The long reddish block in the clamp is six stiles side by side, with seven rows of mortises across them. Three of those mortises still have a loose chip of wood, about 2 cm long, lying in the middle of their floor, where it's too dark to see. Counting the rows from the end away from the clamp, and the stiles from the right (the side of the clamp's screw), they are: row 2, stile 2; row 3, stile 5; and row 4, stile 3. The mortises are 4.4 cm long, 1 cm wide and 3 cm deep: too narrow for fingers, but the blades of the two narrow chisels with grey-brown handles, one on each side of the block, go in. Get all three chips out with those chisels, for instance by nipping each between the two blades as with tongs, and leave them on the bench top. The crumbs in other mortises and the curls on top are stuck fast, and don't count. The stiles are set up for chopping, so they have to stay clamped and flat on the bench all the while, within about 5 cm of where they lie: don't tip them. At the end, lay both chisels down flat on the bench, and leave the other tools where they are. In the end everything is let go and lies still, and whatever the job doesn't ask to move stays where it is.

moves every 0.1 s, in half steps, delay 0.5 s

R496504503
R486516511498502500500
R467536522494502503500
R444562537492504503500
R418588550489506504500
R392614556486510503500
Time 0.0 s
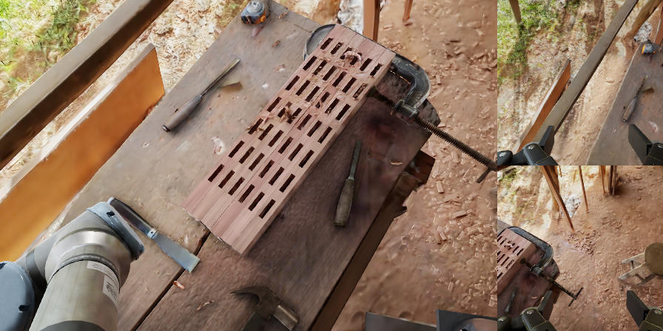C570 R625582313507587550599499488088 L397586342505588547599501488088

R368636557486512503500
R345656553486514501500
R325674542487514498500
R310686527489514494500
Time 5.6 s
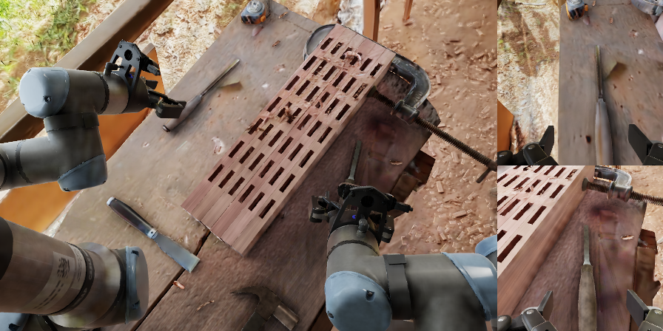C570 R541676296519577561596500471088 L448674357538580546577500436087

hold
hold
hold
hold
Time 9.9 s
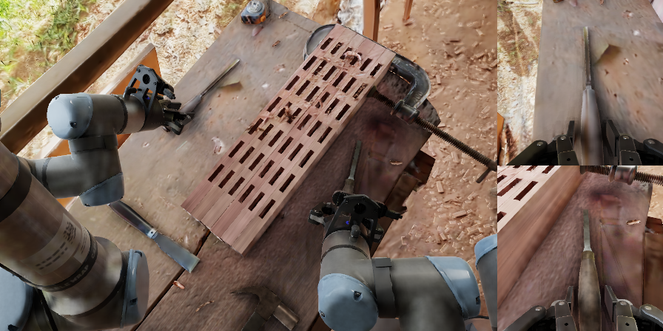C570 R541686295520577561595500469042 L451686356540580545575500434042

R500500500500500500475 L500500498500500500477
R500500500500500500475 L500500498500500500477
R500500500500500500475 L500500498500500500477
hold
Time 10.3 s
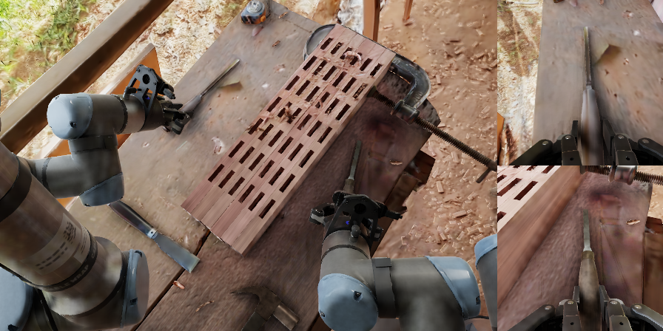C570 R541686295520577561595500469026 L451686356540580545575500434028

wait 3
R500474500 L500468500496496499490
R500448500 L500436500493490495490
R492424503 L510406488483480487490
R485408505498500502490 L520388476476470480490
R481402508497500505490 L530382464471464475490
R477402510493500507490 L536380455466458472490
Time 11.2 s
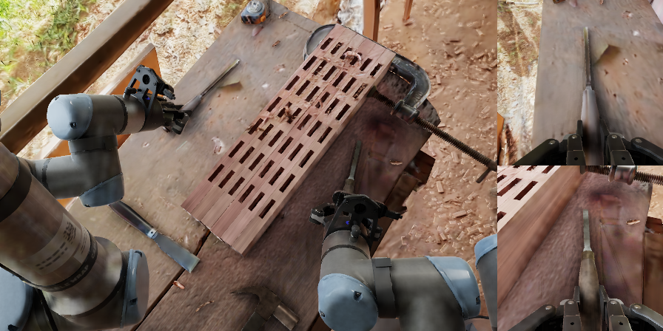C570 R541686295520577561595500469026 L451686355540580545575500434023

R477404510490500510490 L540382450466456470490
R477406510486500513490 L542384450464456468490
R477410510481500516490 L542388450464456468490
R476412511479500516490 L542390450464454468490
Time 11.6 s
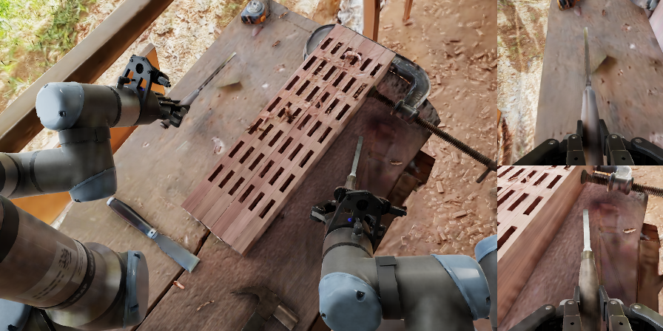C570 R540678295520577561595500469026 L452677354540581543579492440023

R476416511475500519490 L540394450464454468490
R475418509473500521490 L540398450464454468490
R475422509470500524490 L538404452464454468490
R475424509468500526490 L538406452464454468490
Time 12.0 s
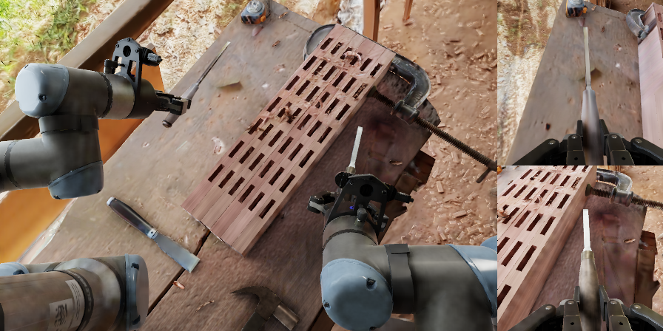C570 R537666297516581557595502469026 L457661347543582538587472460023

R475428509465498529490 L538412454464454468490
R475430509463498531490 L536414455464454468490
R475432509461500532490 L536418455464456468490
R475436509461500534490 L535422457464456468490
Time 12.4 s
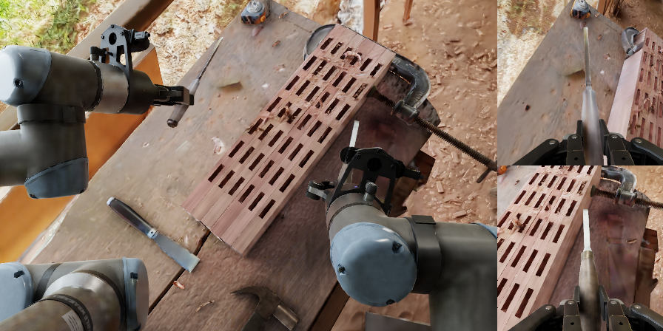C570 R534656298510587548595506468026 L462649341547581534588456482023

R475438509459500534490 L535426457464456468490
R475442509459500534490 L535430459464454468490
R475446507457500534490 L533434459464454468490
R477448506458500536490 L534438461464454468490
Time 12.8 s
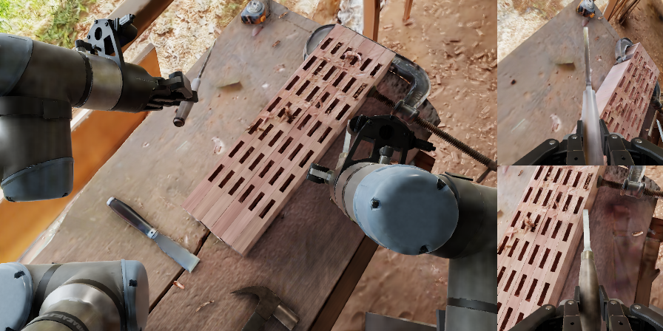C570 R532649298501593536594511467026 L466640336551580532584445504023

R477452506456500537490 L532442462464454468490
R477454508456500537490 L532446464464454468490
R477456508456500537490 L530450464464454468490
R477460508458500536490 L530452464464454468490
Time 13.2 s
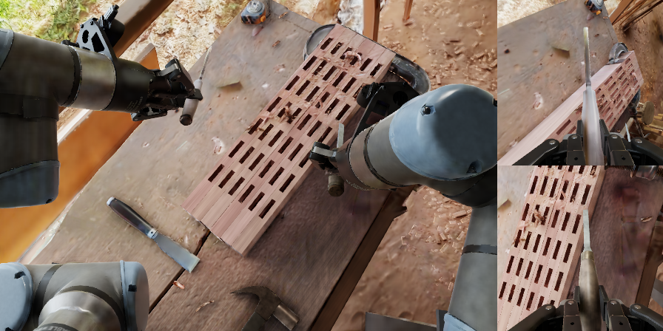C570 R529641299486598517591519464026 L471631330556577529571437531023

R479464508457500534490 L528456466464456468490
R479466508459500534490 L528460466464456468490
R485474507468500526490 L522470476473466474490
R485476507468500526490 L522476476473466474490
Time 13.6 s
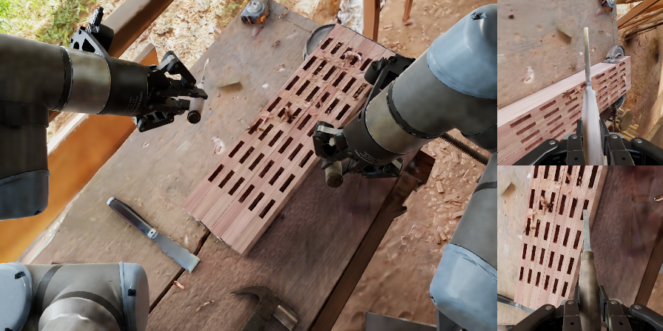C570 R526637299474597501589524461026 L474625326560575529557435550023

R485478507468500526490 L522478476471464475490
R485480507466500527490 L522478474469460473490
R483480507466502527490 L523478471466458470490
R483482507466502527490 L523480471466456468490
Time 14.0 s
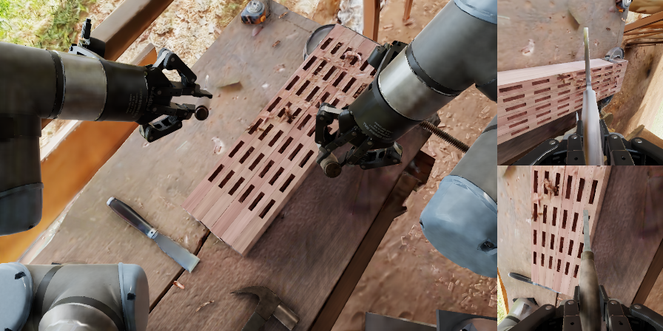C570 R523632300459590483584530455026 L478619322564570530534438571023

R483484507466502527490 L522484474466456468490
R485488507468500524490 L522486474464456468490
R485490507470500524490 L520490476464456468490
R485492507473500521490 L520492476464454468490
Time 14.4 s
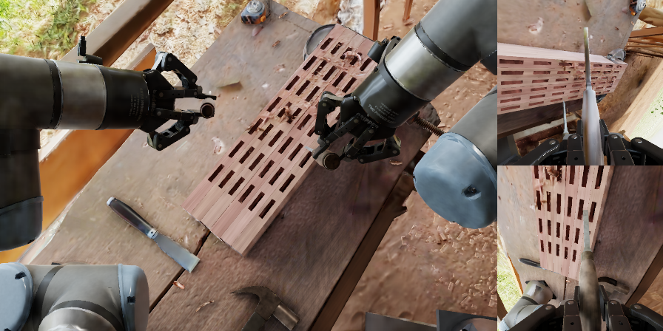C570 R521630301450582471581532451026 L480617319567567532516445582023

R485494507477500518490 L520494478464454468490
R487496506481500516490 L518496478464454468490
R487496506484500513490 L517496481464456468490
R491498506488500510490 L514496485473466474490
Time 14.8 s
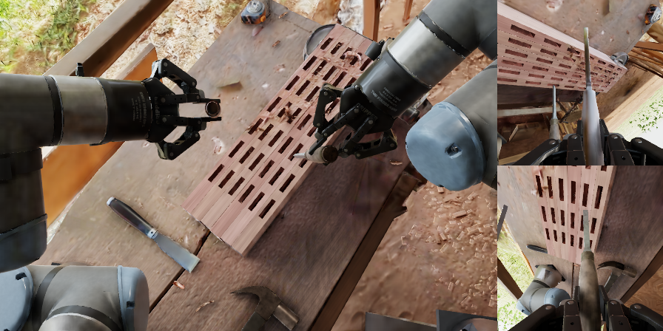C570 R519628301442571460577533446026 L483616316569563535494458590023

R491500506491500508490 L512498486473466476490
R493500505495500505490 L510500488475468476490
R493500505 L508502490478472480490
R495502505 L508504490478472480490
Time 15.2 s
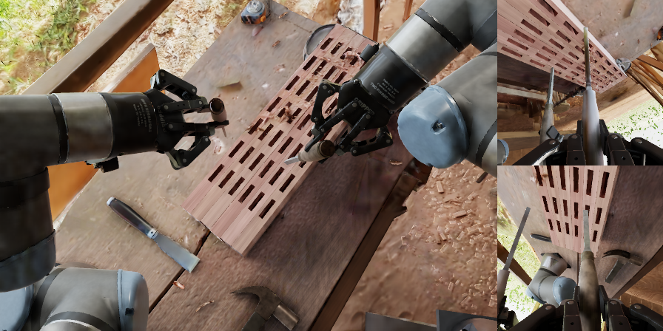C570 R518628302437563454575534443026 L485615313570560539471474592023

R494504503 L506504491478474482490
R494504503 L507506493480474481490
R494504503 L505506493483478485490
R494504503 L505506495483480485490
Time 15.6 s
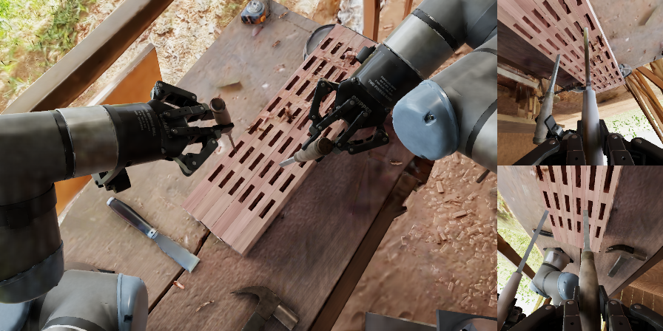C570 R517628302435559452574534442026 L486615311571557542457488589023

R496506503 L505506495485482486490
R496506503 L503506495486482488490
R496506501 L504508497488484488490
R496506501 L504506497488484490490
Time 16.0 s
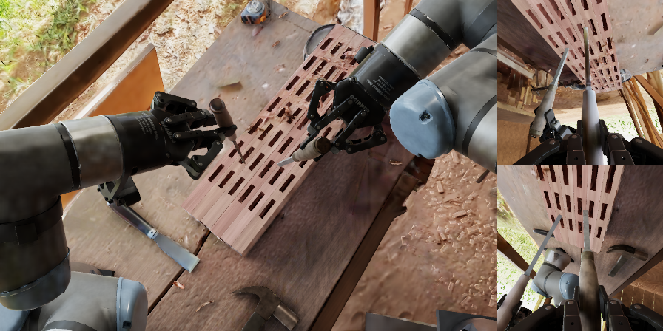C570 R516628303435559452574534442026 L487616310570556544448498585023

R496504501 L504506497488486490490
R496504501 L504506497488486490490
R498504500 L504506497488484488490
R498504500 L504506497488484488490
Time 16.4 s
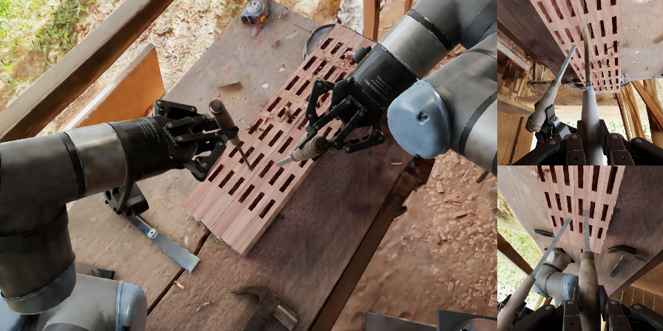C570 R516629303435559452574534442026 L487617310570555547440508580023

R498504502 L502506498486482488490
R498504502 L502506498486482488490
R498504502 L502504500488486490490
R496504501 L502504500483480487490
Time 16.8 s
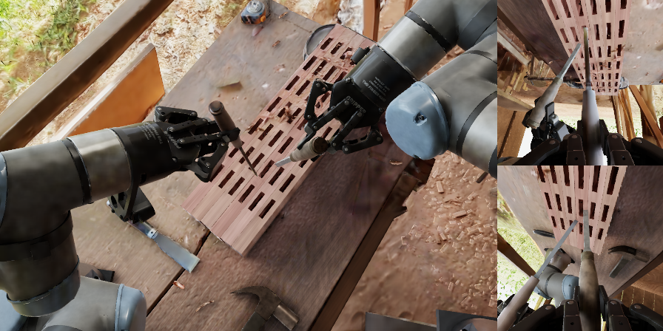C570 R515629303435559452574534442026 L488618309569554548436515576023

R496504501 L502504500478474482490
R496504501 L502504500481476483490
L502502500485482486490
L502502500492488491490
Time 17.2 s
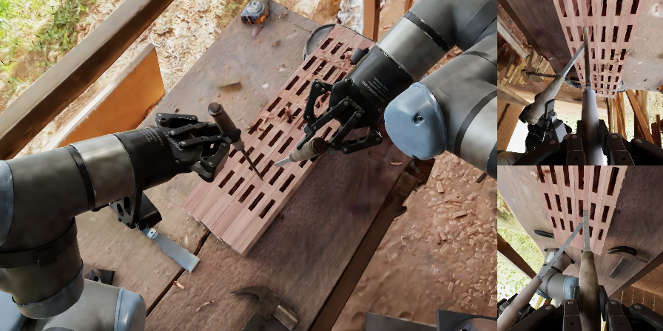C570 R515630303435559452574534442026 L488618309568554550432522570023

L500500500497494494490
hold
hold
hold
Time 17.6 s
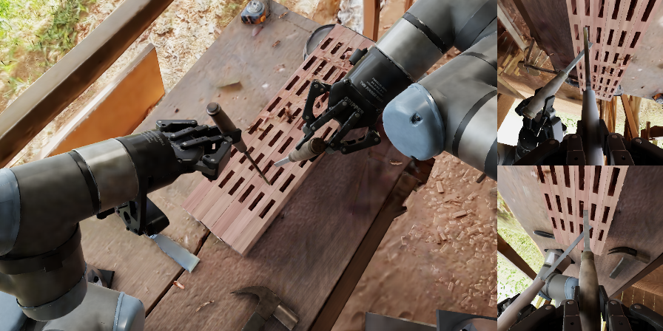C570 R515630303435559452574534442026 L488619309567553552427532561023

hold
hold
hold
R504504497 L501506504
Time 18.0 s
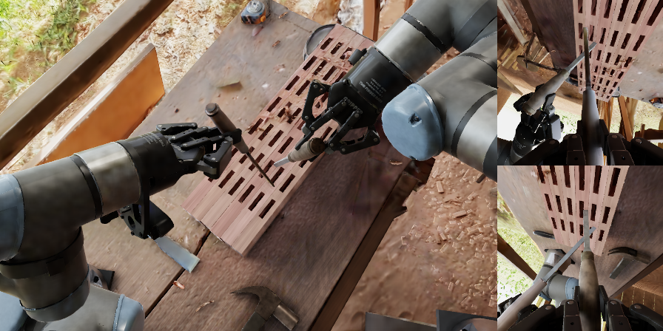C570 R514631303435559452574534442026 L488619309567553553426534559023

R505508493 L501514506
R506512491 L501520508
R508512490 L500520510
R508510490 L498518511
R508508490 L498514511
R508506490 L496512511
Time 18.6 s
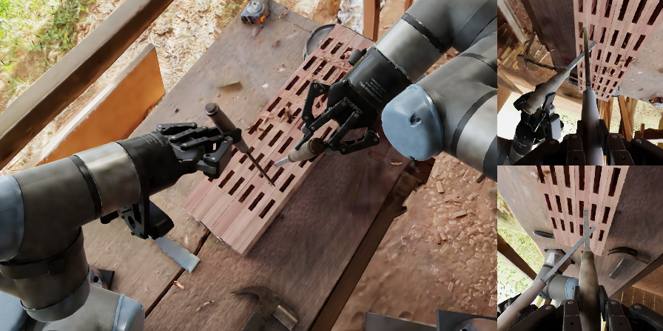C570 R515631303435559452574534442026 L488619309567552553427534559023

R509504492 L496510511
R509502492 L494508509
R509502494 L493506507
R509502494 L493504507
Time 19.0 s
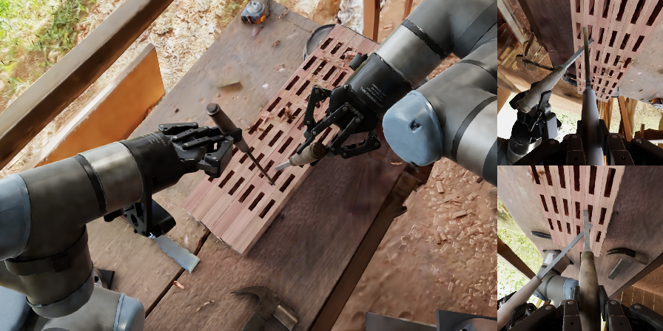C570 R515633302435559452574534442026 L488621310567552553427534559023

R509502494 L493504505
R509500494 L495504505
R502498500497500496490 L502500498503500504490
R497496505495500493490 L507498493505500507490
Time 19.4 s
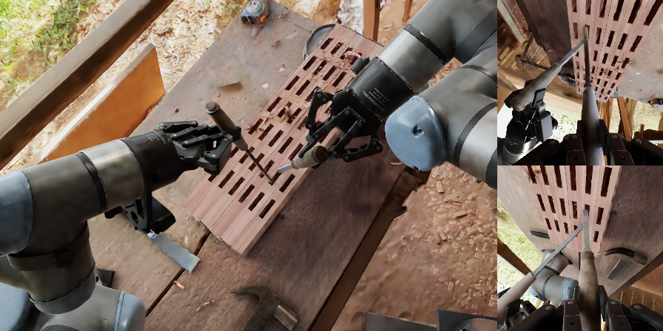C570 R516633301435559452574534442026 L488622311567552553427534559023

R493496507494500491490 L510496490506500509490
R488496510492500489490 L516494487508500511490
R484496513492500487490 L519494484510500512490
R482496513489500486490 L521492484510500512490
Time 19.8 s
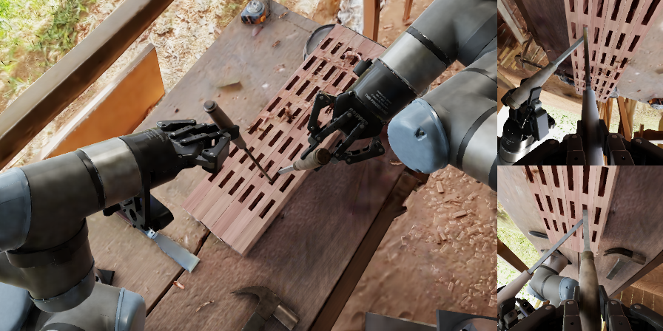C570 R517634300435558452574534442026 L487623312567552553427534559023

R484496513492500487490 L519494484510500510490
R484496513492500487490 L519494484510500510490
R484498513492500487490 L521494484510500512490
R483498515491500485490 L523494482510500512490
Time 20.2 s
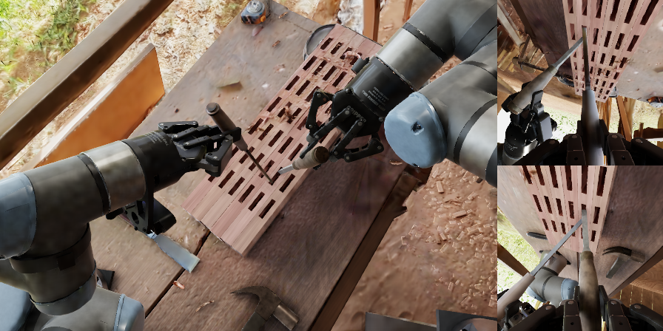C570 R516633301437559450575530441026 L488622311565553554426530560023

R484498513492500487490 L521496484508500513490
R484498513492502487490 L521496484508500513490
R482500513493502485490 L521498484508500513490
R483500515493502485490 L523498482509500515490
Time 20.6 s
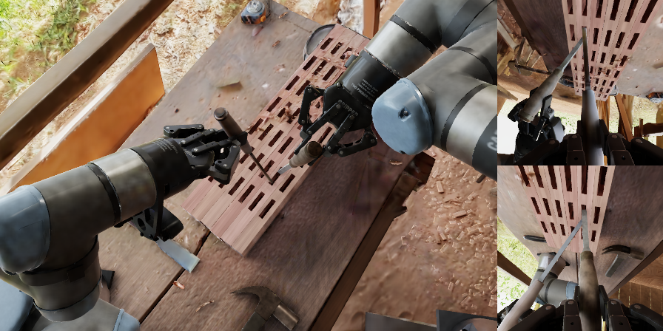C570 R514633302440561448576523440026 L491622309562554557424524561023

R484500513494500487490 L519498484508500511490
R484502513496500487490 L519500484506500513490
R484504513497500486490 L519502484504500513490
R484504513497500484490 L519504484505500515490
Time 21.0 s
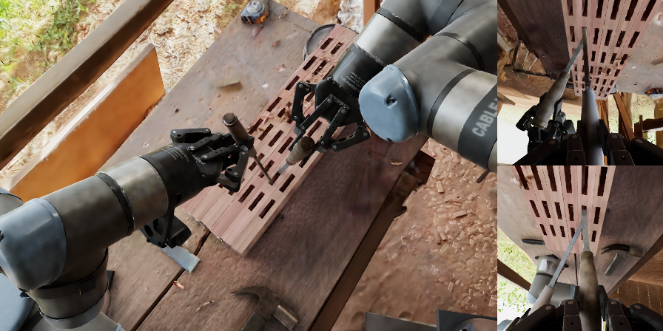C570 R512632304443562446577517439026 L493621307559555559423517562023

R488504510497500486490 L518504487503500514490
R488504510497502486490 L516506487502500512490
R490506510498502488490 L516506487502500512490
R490506510500502488490 L514508487504500509490
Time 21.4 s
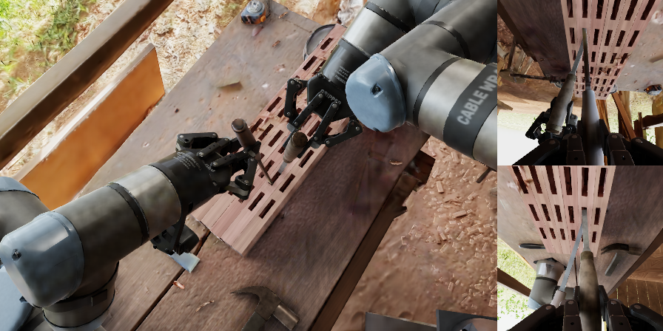C570 R510633306447564444578511438026 L495621305556556561422511562023

R490508510500500488490 L514508489504500509490
R493506507500500490490 L510506490503500508490
R493506507499500492490 L509506492503500506490
R495506505 L509506494
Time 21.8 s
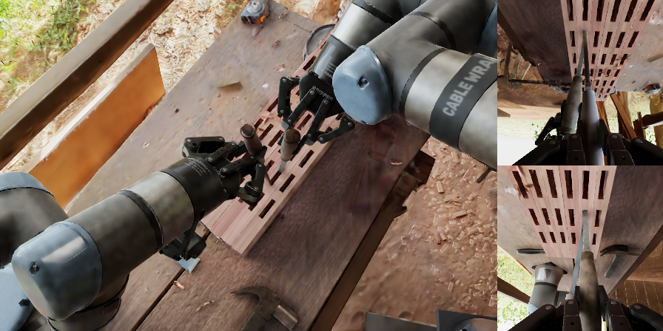C570 R508633307450566444578506438026 L497622303554558561422507562023

R495508505 L507506495503500504490
R495508505497500496490 L507506495
R497506505 L507506495503500504490
R497506505 L506506497
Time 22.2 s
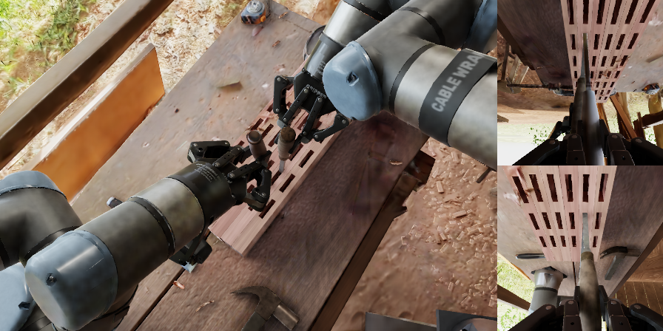C570 R507634308453568444578502438026 L499623302551559562422503562023

R498506502 L504506497
R500508502 L504506499
R500508500 L502508500
R500508500 L502508500
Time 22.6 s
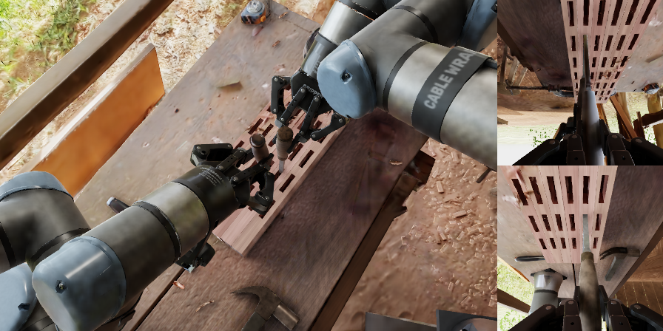C570 R506635308454568443578500437026 L499624301550559563422501562023

R500508500 L500508500
R500508500 L500510498
R500508500 L500508498
R500508502 L500508500
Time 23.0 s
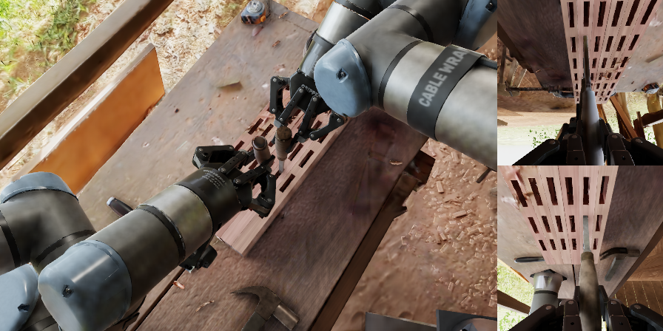C570 R506636308454568443578499437026 L500625301550559563422500562023

R500508502 L500508500
R500508502 L502508500
R502508502 L502508500
R502506500 L500506500
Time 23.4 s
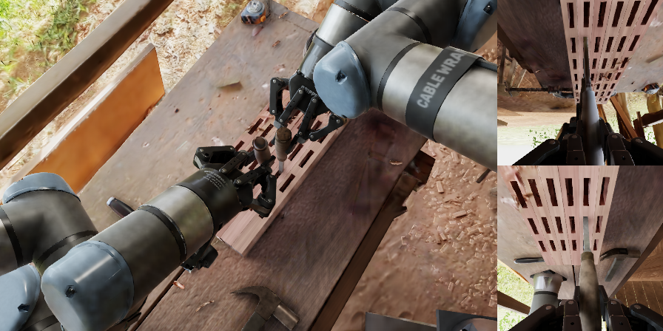C570 R506637308454568443578499437026 L500625301550559563422500562023

R502504500 L500504498
hold
hold
hold
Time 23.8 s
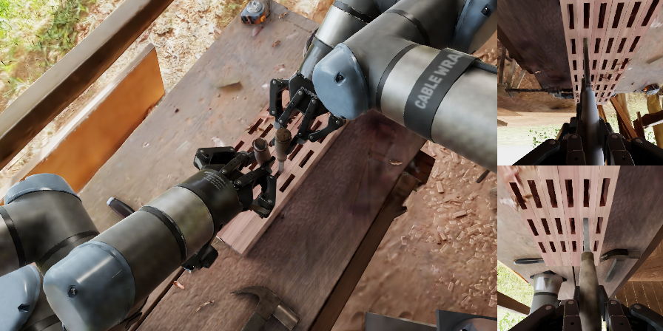C570 R506637308455568443578499437026 L500626301550559563422500562023

hold
R498500498 L502502502
R495500495
R493500493 L503502504
R492498489 L505500505
R492498489496500503490 L503498504502500498490
R492496489 L503498504
R492494491 L503494504504500497490
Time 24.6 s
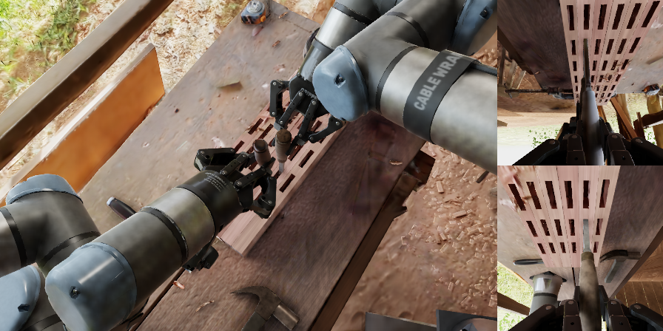C570 R506638308455568443578499438026 L500627301550559563422500562023

R493494493 L500494502504500497490
R495492493 L500492502506500497490
R495490495 L500492502506500497490
R495488495498500502490 L500488500506500497490
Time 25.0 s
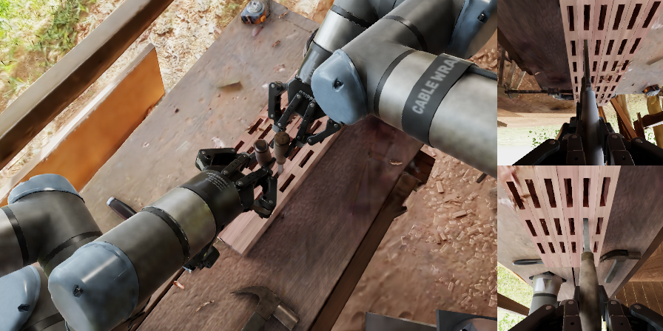C570 R505638307455568442578499438026 L500627301550559563422500562023

R497484494 L500486500505500495490
R495478497 L500482500505500495490
R495474497 L500480500505500495490
R496470499 L500476500506500497490
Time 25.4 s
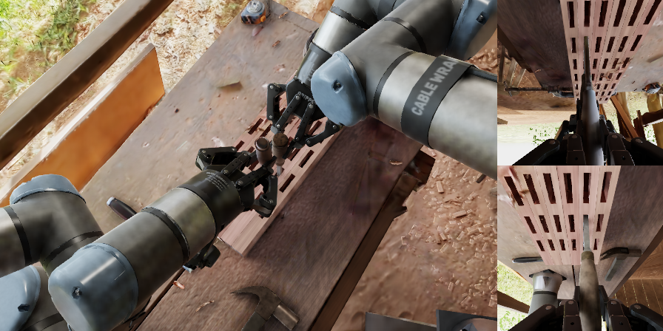C570 R505638307454567442578499438026 L500626301551557564422500562023

R498466498 L500470500506500497490
R498462498 L500464500506500497490
R498458498 L500458500505500495490
R502454498 L502456500505500495490
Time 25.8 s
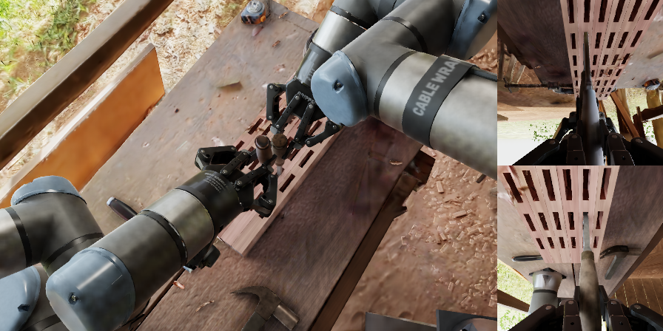C570 R505636306454566441578499437026 L501625302552555565422500562023

R504450497 L506452499505500495490
R511454494 L513456496
R521458490 L521460492
R528468489 L530470488504500497490
